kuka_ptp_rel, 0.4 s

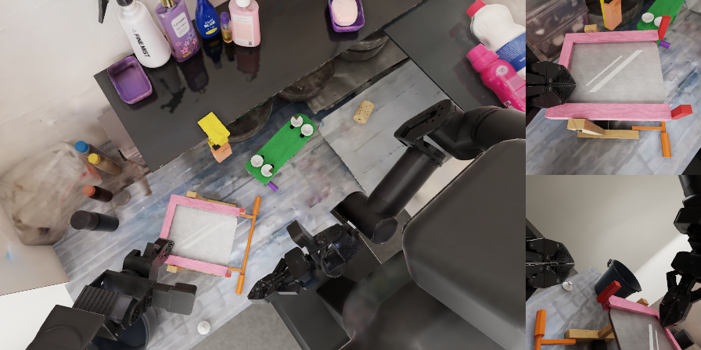R joints -39 -22 116 -103 -69 -19 -7, 93 243 172, 3 97 -22, 72 -17 -67, 0. L joints 95 80 69 -118 -27 -22 -35, 318 350 191, 29 -30 -91, -63 66 -42, 0. Camera 188 155 950, 18 -12 -98, -56 -83 0

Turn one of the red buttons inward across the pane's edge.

R: PTP_REL {A1 1.52, A2 1.34, A3 -1.93, A4 -0.49, A5 20.96, A6 5.52, A7 -13.85}
